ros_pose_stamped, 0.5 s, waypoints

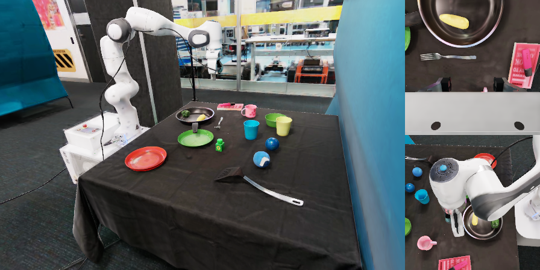R 494 237 259, 0 -1 -100, -24 97 -1, 56. Camera 1001 -917 548, -42 78 -46, 90 44 -7
pose: {position: {x: 0.4941, y: 0.2368, z: 0.2591}, orientation: {x: -0.122, y: 0.992, z: -0.005, w: 0.001}}
gripper: {position: 0.0561}

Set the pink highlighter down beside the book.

pose: {position: {x: 0.4924, y: 0.3779, z: 0.2239}, orientation: {x: -0.194, y: 0.981, z: -0.004, w: -0.002}}
gripper: {position: 0.0548}
